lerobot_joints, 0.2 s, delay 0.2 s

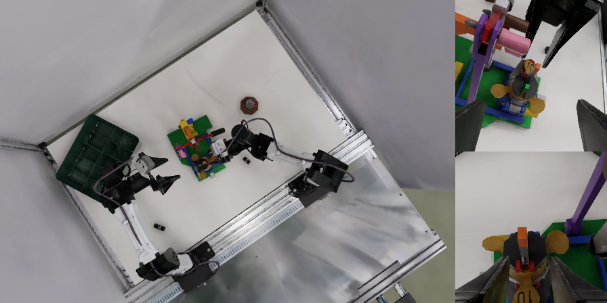R joints 30 92 48 21 -48 -17, 302 2 159, 17 95 -27, 98 -18 -1, 36. L joints -4 107 104 -78 73 58, 340 130 281, -2 -96 -28, -93 -9 36, 75. Camera 205 -15 1425, 6 -4 -100, -56 -83 0
{"right_j1.pos": 29.5, "right_j2.pos": 92.5, "right_j3.pos": 48.2, "right_j4.pos": 20.6, "right_j5.pos": -47.9, "right_j6.pos": -16.6, "right_grip.pos": 42, "left_j1.pos": -3.8, "left_j2.pos": 107.3, "left_j3.pos": 104.4, "left_j4.pos": -78.4, "left_j5.pos": 73.0, "left_j6.pos": 58.1, "left_grip.pos": 88}

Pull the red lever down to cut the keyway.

{"right_j1.pos": 26.1, "right_j2.pos": 84.1, "right_j3.pos": 48.1, "right_j4.pos": 11.6, "right_j5.pos": -50.5, "right_j6.pos": -20.8, "right_grip.pos": 42, "left_j1.pos": -7.2, "left_j2.pos": 103.2, "left_j3.pos": 101.6, "left_j4.pos": -77.9, "left_j5.pos": 68.1, "left_j6.pos": 54.4, "left_grip.pos": 88}
